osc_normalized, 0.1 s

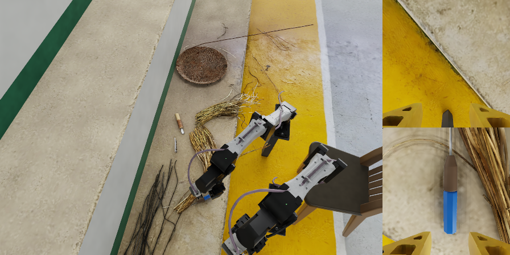R 293 240 57, 9 18 -98, 65 -76 -8, 28. L 171 447 242, 25 32 -91, 79 -62 0, 36. Camera 292 605 1153, 12 -51 -85, -97 -23 0

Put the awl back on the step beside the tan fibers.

[-0.002, 0.001, 0.018, 0.000, 0.000, 0.000, 0.39, 0.000, 0.000, 0.000, 0.000, 0.000, 0.000, 0.24]
